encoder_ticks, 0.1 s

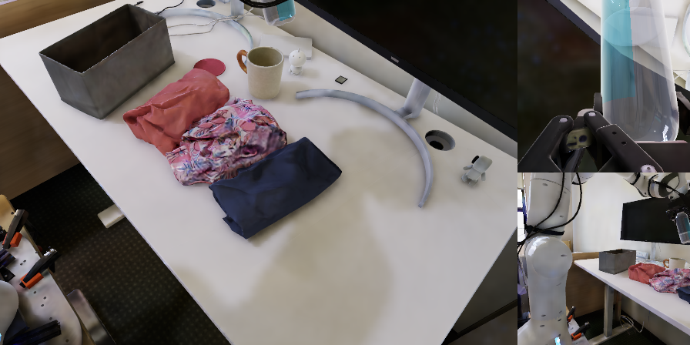R joints 2 8 -5 -95 17 146 -49, 767 -11 343, 69 12 -72, -48 81 -33, 65. Camera 232 -529 582, 46 44 -78, 72 -70 3
2069,2142,1994,972,2238,3708,1490,65

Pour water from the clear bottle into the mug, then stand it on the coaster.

2109,2121,2002,930,2212,3733,1642,25
